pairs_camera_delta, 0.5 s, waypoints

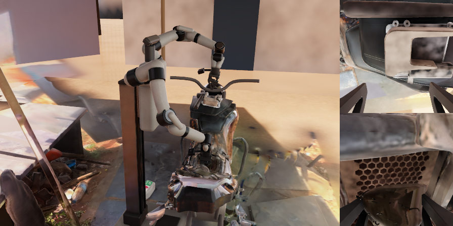R 223 305 1870, 7 70 71, 18 -71 68, 53. L 281 -178 1995, -8 86 50, 24 -47 85, 71. Base. Camera 1674, 0 -94 -34

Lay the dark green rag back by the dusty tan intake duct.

R: position x=+3 y=-43 z=-49 rotation rx=+0.2 ry=+1.5 rz=-0.6 grip=-24 | L: position x=+0 y=+0 z=+0 grip=+1 | base forward=+0 left=+0 turn_left=+0.0
